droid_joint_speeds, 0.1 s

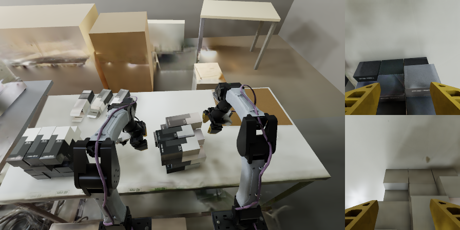R joints 0 120 107 -80 -22 81, 395 -165 137, -4 37 -93, -99 -15 -2, 60. L joints -5 103 83 -65 19 -100, 341 147 127, 4 -32 -95, 100 9 2, 60. Camera -95 42 810, 65 -4 -76, -7 -100 -1

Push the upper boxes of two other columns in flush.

[0.00, 0.00, 0.00, 0.00, 0.00, 0.00, 0.36, 0.01, 0.00, 0.01, -0.01, -0.01, 0.02, 0.37]
